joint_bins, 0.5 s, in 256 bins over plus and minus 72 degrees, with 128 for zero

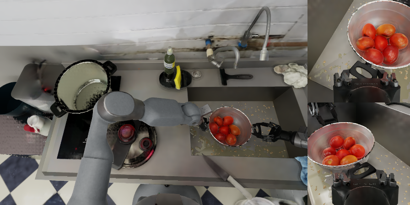R joints -159 -18 63 59 78 33 -52, 426 -496 -76, 44 63 -64, 82 -58 0, 69. L joints 156 91 -83 -77 -111 29 -8, 459 -213 -75, 17 -41 -90, -92 -38 0, 70. Camera 139 6 899, 42 8 -91, 3 -100 -7

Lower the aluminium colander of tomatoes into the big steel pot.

139 134 128 134 122 122 125 69 123 125 125 122 126 129 126 71
